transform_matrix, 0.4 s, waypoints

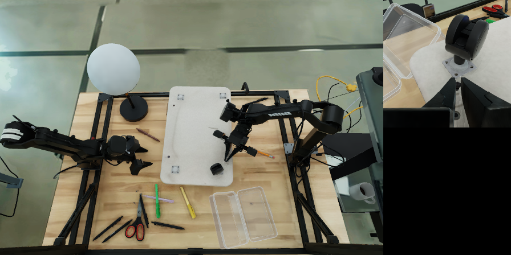R -22 -134 125, -76 46 -45, 54 84 -6, 5. L 21 214 32, 10 -78 -62, 86 38 -35, 80. Camera -315 0 1023, 44 1 -90, -1 -100 -1
right matrix: -0.356 0.538 -0.765 -0.022 0.288 0.841 0.458 -0.134 0.889 -0.057 -0.454 0.125; gripper: 0.005
left matrix: -0.509 0.856 0.095 0.021 0.496 0.382 -0.779 0.214 -0.703 -0.349 -0.619 0.032; gripper: 0.080

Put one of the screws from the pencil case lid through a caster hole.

right matrix: -0.359 0.537 -0.764 -0.029 0.281 0.842 0.460 -0.129 0.890 -0.049 -0.453 0.124; gripper: 0.000
left matrix: -0.508 0.856 0.096 0.021 0.497 0.382 -0.779 0.214 -0.704 -0.349 -0.619 0.032
